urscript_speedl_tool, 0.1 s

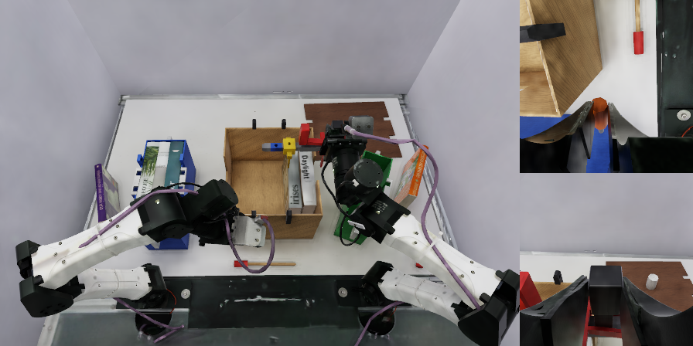R 184 585 474, -2 -13 99, 100 -1 2, 26. L -82 738 270, 47 87 14, -11 22 -97, 15. Camera 944, 0 86 51, 100 0 0

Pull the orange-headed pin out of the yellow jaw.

speedl(in_tool([0.000, 0.000, 0.000, 0.00, 0.00, 0.00]), a=5) # right
rq_move(255) # right
speedl(in_tool([-0.071, 0.053, 0.083, -0.23, -0.33, 0.24]), a=5) # left
rq_move(255) # left
